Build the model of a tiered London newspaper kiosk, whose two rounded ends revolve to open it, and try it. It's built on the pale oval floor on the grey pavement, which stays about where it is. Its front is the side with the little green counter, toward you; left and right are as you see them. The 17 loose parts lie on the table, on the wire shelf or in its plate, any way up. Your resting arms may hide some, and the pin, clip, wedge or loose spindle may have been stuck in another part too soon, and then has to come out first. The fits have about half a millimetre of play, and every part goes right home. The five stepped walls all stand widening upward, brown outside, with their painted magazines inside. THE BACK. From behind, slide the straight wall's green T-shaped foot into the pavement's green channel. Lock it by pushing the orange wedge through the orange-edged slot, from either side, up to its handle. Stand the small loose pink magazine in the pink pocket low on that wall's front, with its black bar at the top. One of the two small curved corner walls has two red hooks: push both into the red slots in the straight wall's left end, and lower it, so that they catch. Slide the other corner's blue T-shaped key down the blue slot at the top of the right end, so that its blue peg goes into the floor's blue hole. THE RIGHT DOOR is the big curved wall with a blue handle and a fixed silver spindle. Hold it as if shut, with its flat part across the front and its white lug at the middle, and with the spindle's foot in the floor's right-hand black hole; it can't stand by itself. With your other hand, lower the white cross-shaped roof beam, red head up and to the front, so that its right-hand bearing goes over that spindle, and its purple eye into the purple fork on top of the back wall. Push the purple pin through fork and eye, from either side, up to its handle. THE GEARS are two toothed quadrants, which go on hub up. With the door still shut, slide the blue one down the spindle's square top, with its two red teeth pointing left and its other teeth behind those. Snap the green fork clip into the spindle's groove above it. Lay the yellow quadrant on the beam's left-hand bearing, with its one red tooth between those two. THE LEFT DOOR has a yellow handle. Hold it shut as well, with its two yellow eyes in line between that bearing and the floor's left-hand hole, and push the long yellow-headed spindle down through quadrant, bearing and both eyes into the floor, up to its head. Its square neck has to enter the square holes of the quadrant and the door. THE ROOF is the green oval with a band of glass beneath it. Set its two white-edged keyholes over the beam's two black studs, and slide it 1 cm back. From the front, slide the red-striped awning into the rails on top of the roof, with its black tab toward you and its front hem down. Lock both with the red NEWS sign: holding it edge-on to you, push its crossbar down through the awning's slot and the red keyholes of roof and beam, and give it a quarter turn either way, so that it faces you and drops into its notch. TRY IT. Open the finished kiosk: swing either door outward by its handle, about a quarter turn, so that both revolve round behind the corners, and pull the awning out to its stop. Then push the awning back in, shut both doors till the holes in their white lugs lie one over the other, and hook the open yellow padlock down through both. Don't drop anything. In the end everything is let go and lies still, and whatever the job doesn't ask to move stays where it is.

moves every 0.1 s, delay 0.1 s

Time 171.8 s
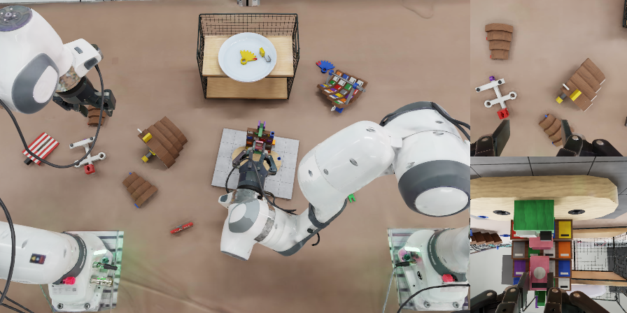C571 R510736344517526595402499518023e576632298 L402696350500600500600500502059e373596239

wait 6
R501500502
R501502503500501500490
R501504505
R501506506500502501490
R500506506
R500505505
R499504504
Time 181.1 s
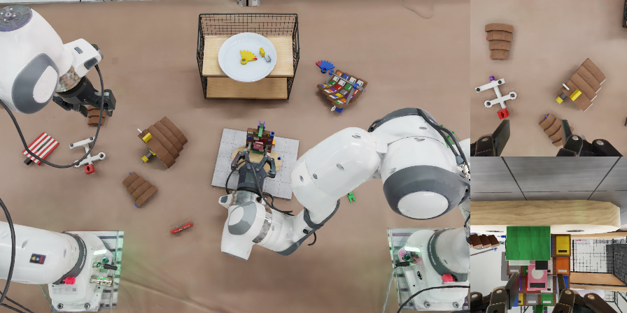C571 R509742345516522596401499517046e573637298 L402696350500600500600500502059e373596239

R502500499
R502500499
R502500499
hold
hold
hold
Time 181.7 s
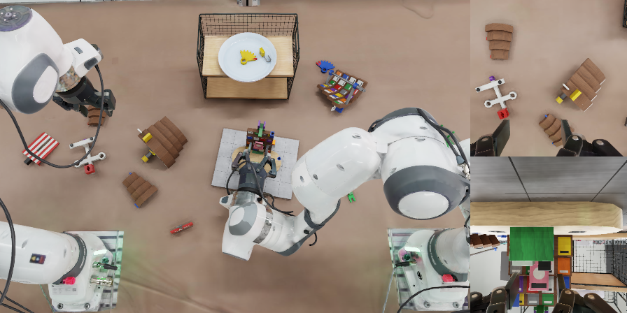C571 R510742345516522596401500517046e573637297 L402696350500600500600500502059e373596239

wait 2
R500499497 L493511507498500500507
R499499494 L486522515497500500507
R498497488 L473542529494501500511
R497495483 L465560543492502500505
R495491471 L461573553490503500510
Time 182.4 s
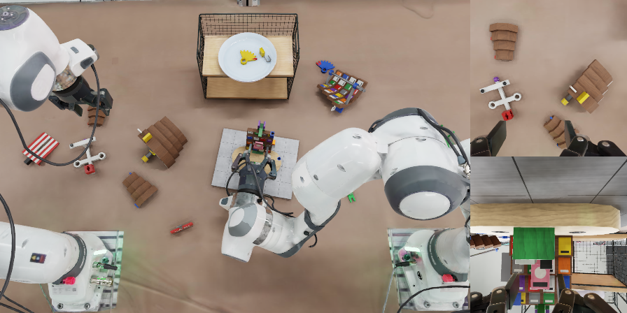C571 R510742343517524596401500517046e573636297 L395702353499600498600501502070e373595247

R493488461 L460578559489503501506
R509479463499505514500 L461578562488503501508
R525473470495510529500 L462577564489503501500
R545468490492516542500 L461577564489503501500
R558465508490519549500 L460577563490503501500
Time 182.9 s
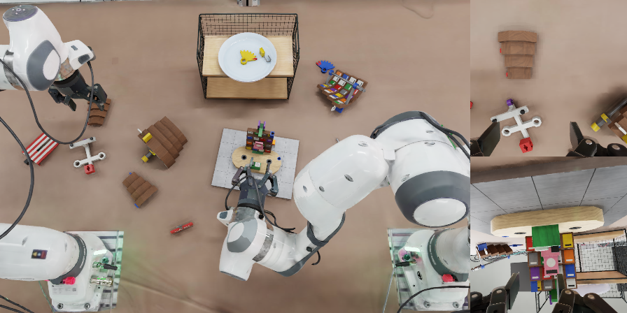C571 R513738329519534592405481526046e580628293 L378728370498599485600502500078e375597279

R568464521489523551500 L467566555492503500500
R574464525489525551500 L474555546493503500500
R574464523490529550500 L487537532496502500500
R573462520491532548500 L496521520
R569459518492535546500 L501510511
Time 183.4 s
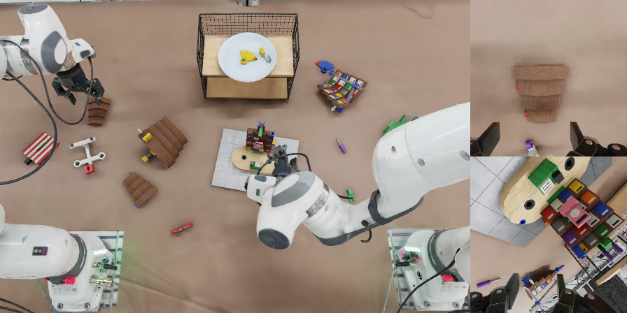C571 R535730336518563576443444560046e606604287 L368745383498597477600502499078e375606304

R566456518492537544500 L503504505
R562454519493540541500 L503503503
R560453520493542539500 L503505501
R557455519491543536500 L503505501
R554459516489544533500 L503506501
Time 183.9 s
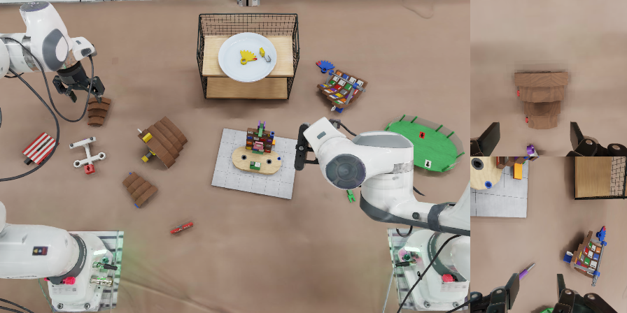C571 R566718344515585551523447582046e631595252 L367745385498597477600502497078e375608306

R551463513487545530500 L503505501
R550466512485546527500 L502503501
R551467511482547522500 L501501501
R552467511481548519500
R551465514480549516500
